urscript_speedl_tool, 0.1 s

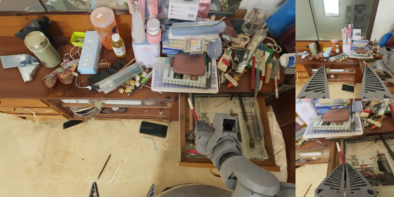R 157 659 170, -6 80 59, 99 12 -6, 1. L -76 448 -28, 3 37 93, 100 -1 -3, 119. Camera 717, -5 92 38, 100 5 0

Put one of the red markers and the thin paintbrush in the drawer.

speedl(in_tool([-0.043, 0.016, 0.076, -0.02, -0.11, 0.04]), a=5) # right
rq_move(255) # right
speedl(in_tool([0.000, 0.000, 0.000, 0.00, 0.00, 0.00]), a=5) # left
rq_move(2) # left
